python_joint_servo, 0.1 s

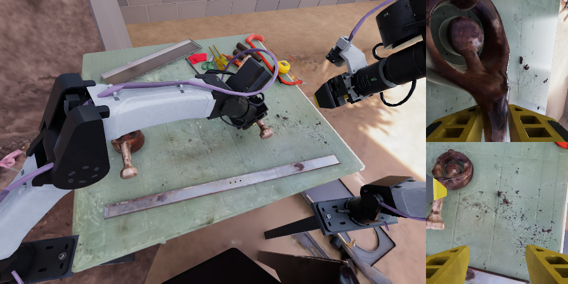R joints 11 64 58 -56 -5 -6, 258 -333 176, 45 17 -87, 33 -94 -1, 50. L joints -63 149 130 -27 2 -78, 301 -193 60, 30 -64 -71, 14 -71 69, 21. Camera -35 17 481, 52 -12 -85, -14 -99 6
right.servo_j([0.199, 1.111, 1.009, -0.969, -0.083, -0.113])
right.gripper.move(0.050)
left.servo_j([-1.094, 2.593, 2.271, -0.471, 0.029, -1.369])
left.gripper.move(0.021)

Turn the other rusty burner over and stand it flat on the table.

left.servo_j([-1.095, 2.594, 2.252, -0.456, 0.034, -1.369])
left.gripper.move(0.000)
